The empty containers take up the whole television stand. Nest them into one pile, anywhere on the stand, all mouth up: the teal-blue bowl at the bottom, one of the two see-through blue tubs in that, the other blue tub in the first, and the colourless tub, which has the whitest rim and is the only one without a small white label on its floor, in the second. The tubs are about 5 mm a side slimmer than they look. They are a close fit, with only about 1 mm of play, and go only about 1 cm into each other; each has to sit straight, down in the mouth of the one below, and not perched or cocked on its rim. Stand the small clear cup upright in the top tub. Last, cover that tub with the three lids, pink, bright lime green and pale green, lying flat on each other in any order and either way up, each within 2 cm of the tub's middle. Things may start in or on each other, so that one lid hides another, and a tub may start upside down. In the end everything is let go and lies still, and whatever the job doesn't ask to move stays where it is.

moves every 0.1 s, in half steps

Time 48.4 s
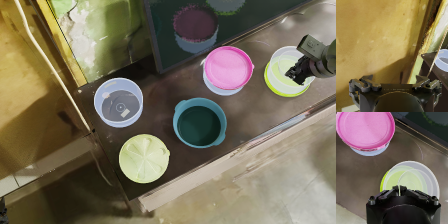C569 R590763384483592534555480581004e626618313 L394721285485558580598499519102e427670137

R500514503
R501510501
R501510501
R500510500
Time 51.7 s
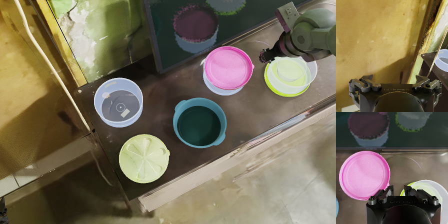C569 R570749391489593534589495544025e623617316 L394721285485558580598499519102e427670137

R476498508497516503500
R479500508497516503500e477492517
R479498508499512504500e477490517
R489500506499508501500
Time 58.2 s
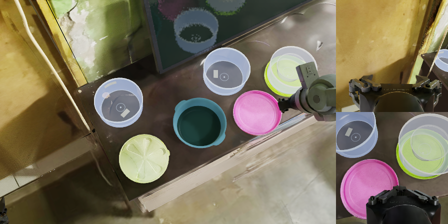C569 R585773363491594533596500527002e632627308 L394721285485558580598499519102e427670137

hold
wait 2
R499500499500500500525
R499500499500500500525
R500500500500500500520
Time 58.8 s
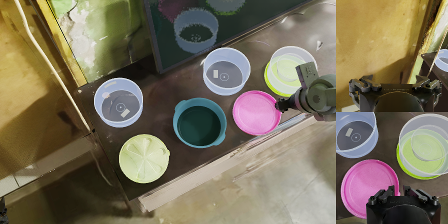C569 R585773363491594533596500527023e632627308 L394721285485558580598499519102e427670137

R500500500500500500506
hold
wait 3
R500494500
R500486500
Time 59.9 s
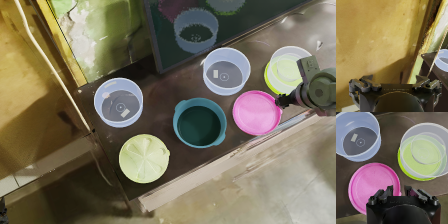C569 R582765363491594532596500527026e636625304 L394721285485558580598499519102e427670137

R434458505e496498504
R428468508500496503500
R427474504499494501500
R431476505499494501500
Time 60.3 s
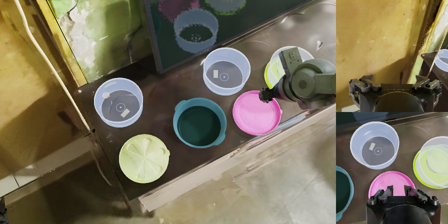C569 R569758364489594532596501529026e633624307 L394721285485558580598499519102e427670137

R428476503
R429476504e473502527
R455486502e488508513
R455492502500496503500
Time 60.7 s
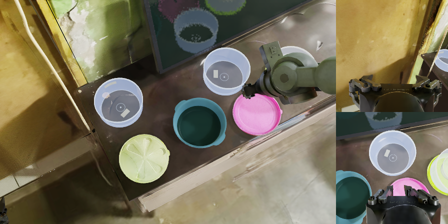C569 R557755365488594532595502531026e627623313 L394721285485558580598499519102e427670137

R445492502500496500500
R430486507
R428490505500494500500
R431496505
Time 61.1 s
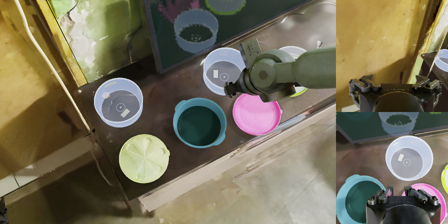C569 R543753366487594531594502533026e619623320 L394721285485558580598499519102e427670137

R437498508501496501500e462514528
R432500507e463520526
R431502505499498501500
R427500507499496501500
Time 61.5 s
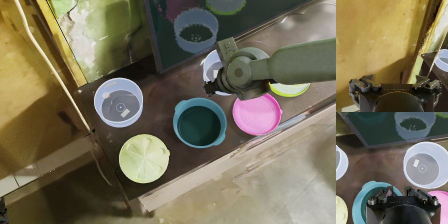C569 R529753366485594530593503535026e610626326 L394721285485558580598499519102e427670137

R431500511
R430502510501496501500
R428502508e452522521
R458500505e474518511
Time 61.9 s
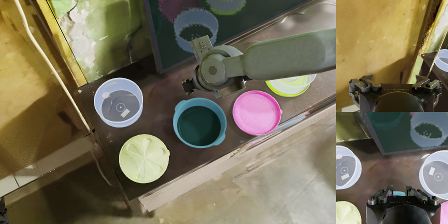C569 R515753368484594530593504538026e599628331 L394721285485558580598499519102e427670137

R455500505500498500500
R442502507500496500500
R424500507
R458500505
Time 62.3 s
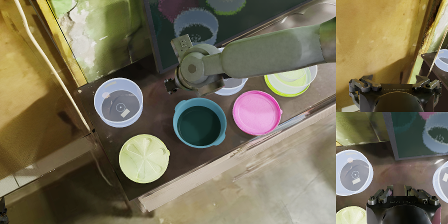C569 R504753368483594530592504539026e591630334 L394721285485558580598499519102e427670137

R456500507500498500500e472520507
R444502509500498500500e461526508
R425500506500496503500
R455500505
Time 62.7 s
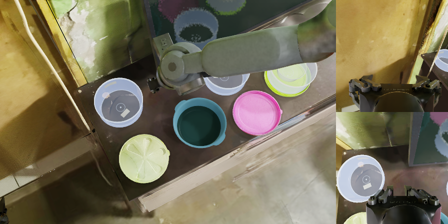C569 R493753369482594529591505541026e583634336 L394721285485558580598499519102e427670137

R465502506
R462502506
R456500504500496500500
R468500506
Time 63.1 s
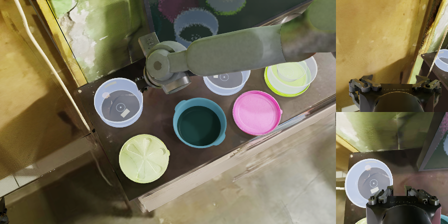C569 R484753370481594529590505543026e576635336 L394721285485558580598499519102e427670137

R476500506e486516501
R480500504e490516499
R489502503
R492500503
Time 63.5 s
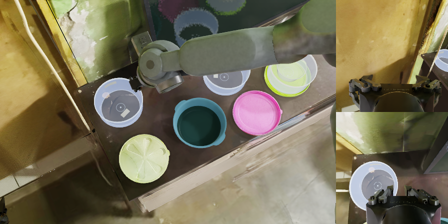C569 R481753370481594529590505543026e573637337 L394721285485558580598499519102e427670137

R492500503
R489500501
R490500502
R490500502
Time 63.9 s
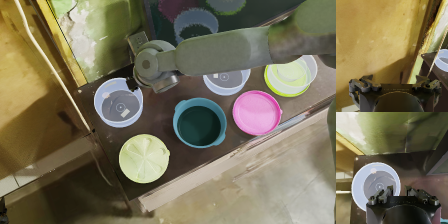C569 R479753370481594529590505543026e572638337 L394721285485558580598499519102e427670137

R492500503
R496500502
hold
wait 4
R501512501
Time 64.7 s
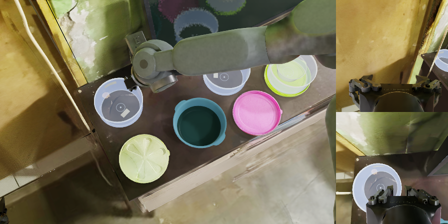C569 R478753371481594529590505543026e570638337 L394721285485558580598499519102e427670137

R500524503500498500500
R501536501
R504544501
R504546501
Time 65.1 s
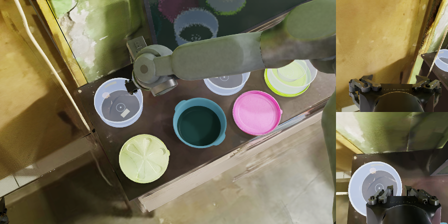C569 R477760371480594529590506543026e569642336 L394721285485558580598499519102e427670137

R503542500e497534495
R503532500e501528496
R501524499
R499510501500500503475
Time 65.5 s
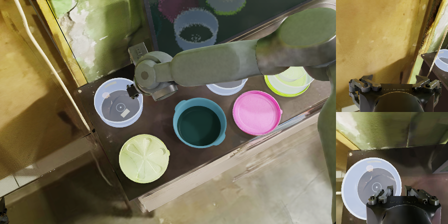C569 R478766371481594529590505543026e568646335 L394721285485558580598499519102e427670137

R499502501501500501475
R501500501500500500484
R501500501500500500495
R503502500500500500495
R503502500500500500495
R503482500
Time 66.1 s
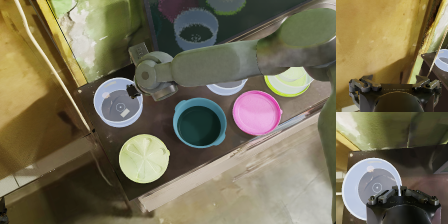C569 R477766371480594529590506543006e568647335 L394721285485558580598499519102e427670137

R503462500
R499448501
R493442502
R493464502
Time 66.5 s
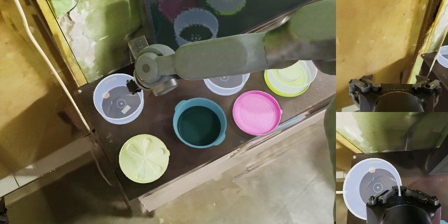C569 R478757371480594529590506543006e571642336 L394721285485558580598499519102e427670137

R495484503e506502500
hold
hold
hold
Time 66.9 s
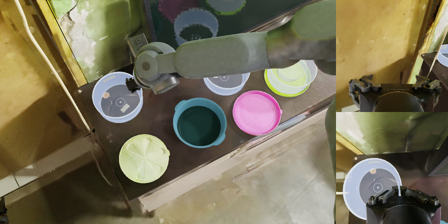C569 R478756371480594529590506543006e572642336 L394721285485558580598499519102e427670137

hold
R510492498
R521486495
R541476491
R554468484
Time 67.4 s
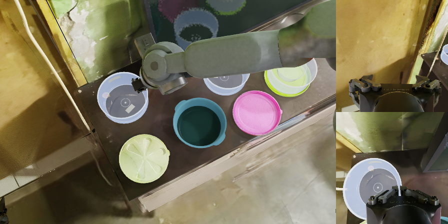C569 R482754370480594529590506543006e577640336 L394721285485558580598499519102e427670137

R553472486
R552474484499498501495
R559474483e574492483
R563476484e575496479
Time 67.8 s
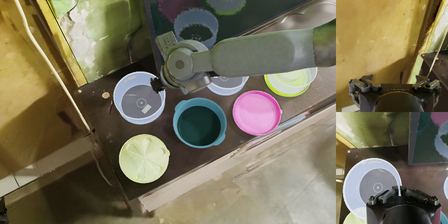C569 R494748367480594528590506544006e590637334 L394721285485558580598499519102e427670137

R560484478500500503495
R562492475
R563496478499500501495
R563498478
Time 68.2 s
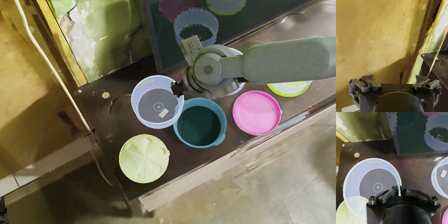C569 R509746362478593528590507544006e606635328 L394721285485558580598499519102e427670137

R567498479499500501495
R565500478
R565500478
R563500478499500501495e564502455
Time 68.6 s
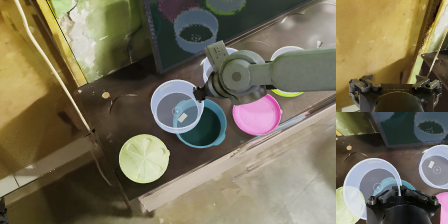C569 R522746359478593528590508544006e617634321 L394721285485558580598499519102e427670137

R557500481e557504457
R535500485
R526502489
R526504489
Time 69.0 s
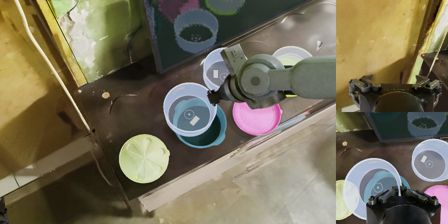C569 R530746356477593528590509544006e625634315 L394721285485558580598499519102e427670137

R529508488499502501495
R522506490
R519506490
R515504492
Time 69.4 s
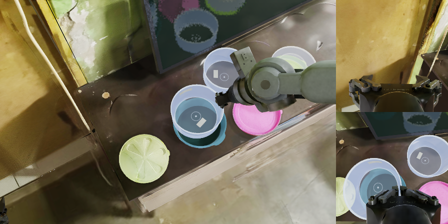C569 R534747355477593528590509543006e629634312 L394721285485558580598499519102e427670137

R512504492
R510506495
R508508494
R511510494
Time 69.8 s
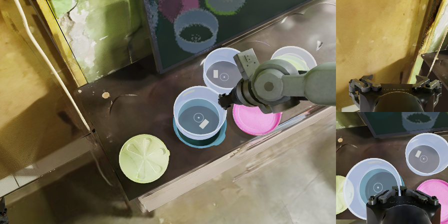C569 R536748354477593528590509543006e630634310 L394721285485558580598499519102e427670137

R510508495
R504506496
R501502496
hold
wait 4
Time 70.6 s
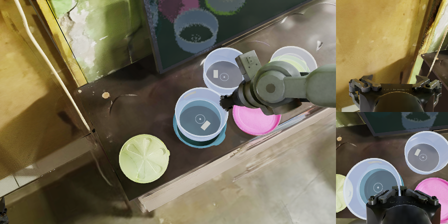C569 R537748354477593528590510543006e631634310 L394721285485558580598499519102e427670137

R500514500499500501495
R500526500
R503534500
R501530499
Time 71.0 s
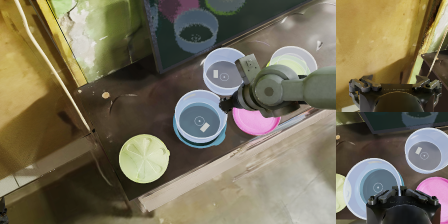C569 R537753354476593527590510543006e629635311 L394721285485558580598499519102e427670137

R501526499
R501522501
R500518500
R500510500
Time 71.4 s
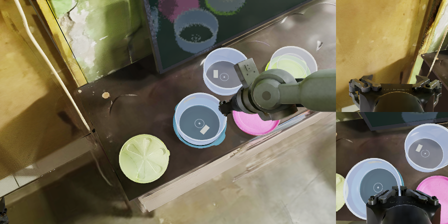C569 R537757353476593527590510543006e628636312 L394721285485558580598499519102e427670137

R500508500
R500510503
R500512500
R500512500
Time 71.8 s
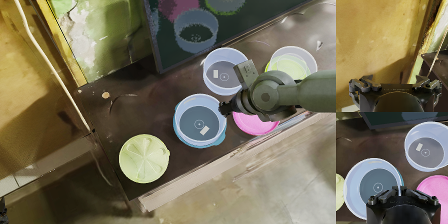C569 R537759354476593527590510543006e628637313 L394721285485558580598499519102e427670137

R499510501
R499506501
hold
hold
hold
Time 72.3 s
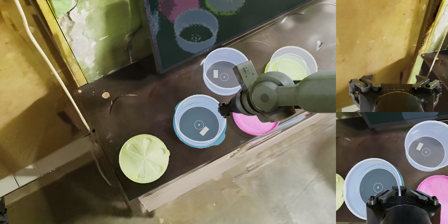C569 R537760354476593527590510543006e627637313 L394721285485558580598499519102e427670137

R500500500499498501521
R500500500499498501521
R503500503500500500517
R501500501500500500506
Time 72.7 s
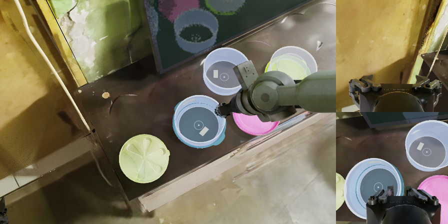C569 R537760354476593526589511543025e627637313 L394721285485558580598499519102e427670137

hold
hold
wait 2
R500492500
R500484500
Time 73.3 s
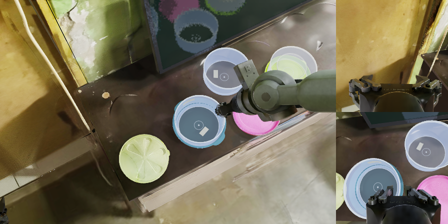C569 R537760354476593526589511544026e627637313 L394721285485558580598499519102e427670137

R497466500
R496450502
R499446513
R505452521
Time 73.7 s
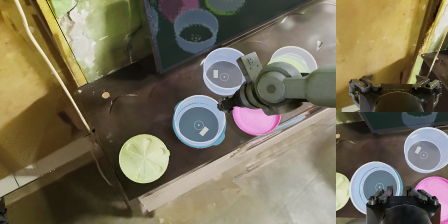C569 R538751354476594526589511544026e630634310 L394721285485558580598499519102e427670137

R517470544503502500500
R525486562
R526496558501502499500
R529500561503502497500
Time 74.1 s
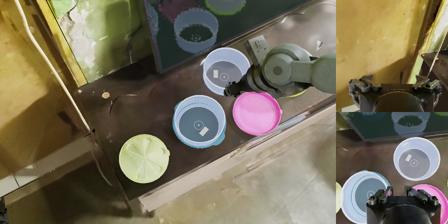C569 R543749364477594526590510543026e631633309 L394721285485558580598499519102e427670137

R528504565
R532504569
R522502547
R520502547503500497500
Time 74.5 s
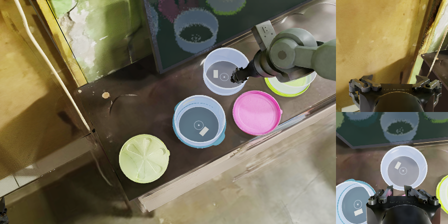C569 R549750375478594527590509543026e630633310 L394721285485558580598499519102e427670137

R523504555
R531506568
R522504547
R519504539
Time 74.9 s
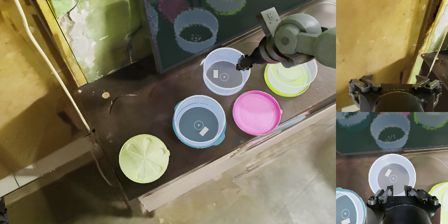C569 R554751385479594528590508544026e628633312 L394721285485558580598499519102e427670137

R516504536501500499500e481488518
R520506537e480486520
R514502532
R513502528
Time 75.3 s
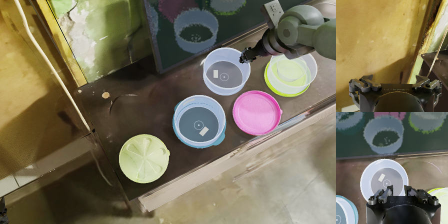C569 R557752392479594528590507544026e625631315 L394721285485558580598499519102e427670137

R510502522
R506502511
R505504507e485484514
R505504507e481480515
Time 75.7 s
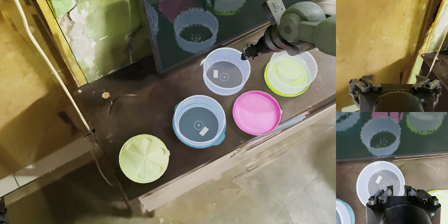C569 R558753394479594528590507544026e623630317 L394721285485558580598499519102e427670137

R505500512500500497500
R505500512
R503500511
R503502508
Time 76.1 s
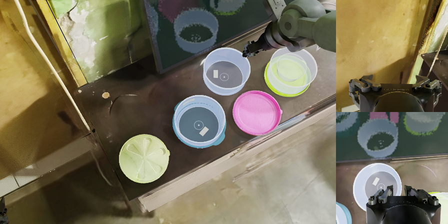C569 R560752397480594528590506543026e621629318 L394721285485558580598499519102e427670137

R500502506e489488509
Re491488508
hold
hold
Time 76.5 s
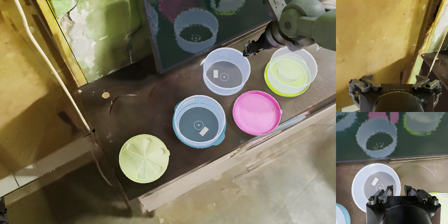C569 R560753397480594528590506543026e620627319 L394721285485558580598499519102e427670137

hold
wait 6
R500510500
R500522500
R503536497
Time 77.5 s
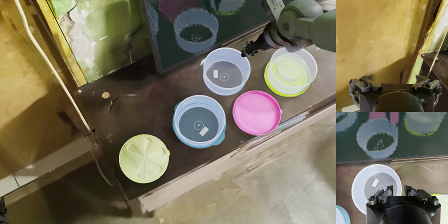C569 R559754397479594529590506543026e619628320 L394721285485558580598499519102e427670137

R503544497
R503546497
R504544496e475508516
R505532497e480502514
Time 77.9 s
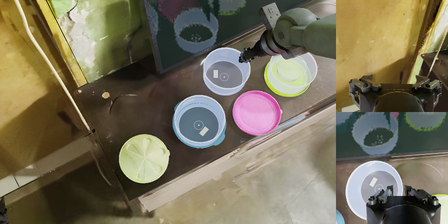C569 R559762397479594528590507543026e615631323 L394721285485558580598499519102e427670137

R507524498
R504510501501500499474
R504506496500500497474
R503504497500500500484
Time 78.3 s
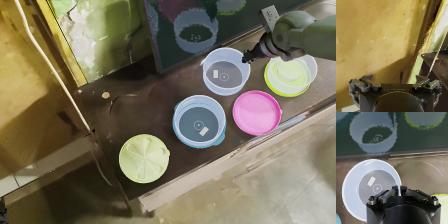C569 R559765397480594529590506543006e613631324 L394721285485558580598499519102e427670137

R503502497500500500495
R503504497499500499495
R505504497499500499495
R504482498
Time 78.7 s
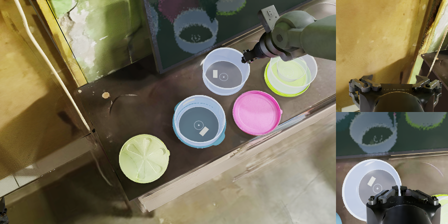C569 R559765397480594528590506543006e614631324 L394721285485558580598499519102e427670137

R504462498
R499448501
R495446503
R495466503
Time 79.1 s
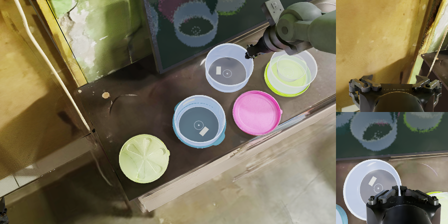C569 R560757396481594528590506543006e617627321 L394721285485558580598499519102e427670137

R495486506
R496496502
R497496503
R497496503
R497496503
R497496503
R497498503
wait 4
R496486496
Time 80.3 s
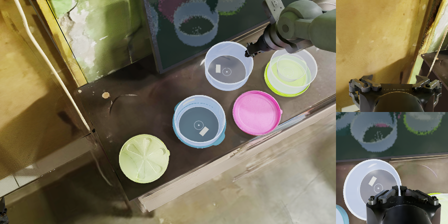C569 R560755397480594528590506543006e618626321 L394721285485558580598499519102e427670137

R494472489501500499495
R486442477
R478418464503500497495
R466414454
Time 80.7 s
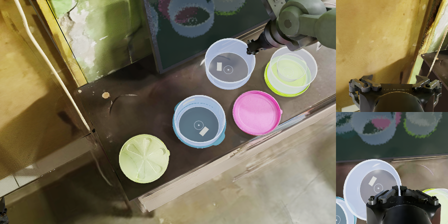C569 R558743392483594530590503543006e623622316 L394721285485558580598499519102e427670137

R459424441503498500496
R460454434e517474481
R457478432501498499496e505478491
R471494439
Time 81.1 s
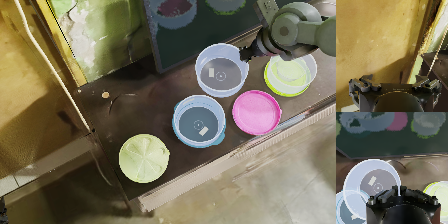C569 R550734380484594531590501543006e627618312 L394721285485558580598499519102e427670137

R468496437
R470496435501500499496
R468500437
R467500435500498497496e491488508
